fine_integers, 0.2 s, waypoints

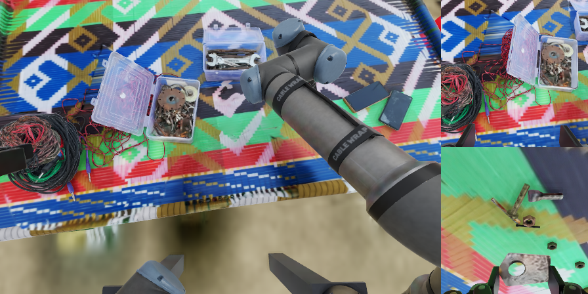R 616 -270 54, -28 -48 -84, 89 -45 -4, 53. L 372 373 423, 48 2 -88, 0 -100 -2, 88. Camera 277 49 743, 29 -1 -96, -1 -100 1
61571,-26968,5422,23547,14712,-7355,5274,37241,37305,42295,-30212,23,-7646,8758

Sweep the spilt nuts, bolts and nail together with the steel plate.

62566,-28491,4759,22786,15828,-6992,3520,37242,37306,42293,-30213,22,-7646,8760
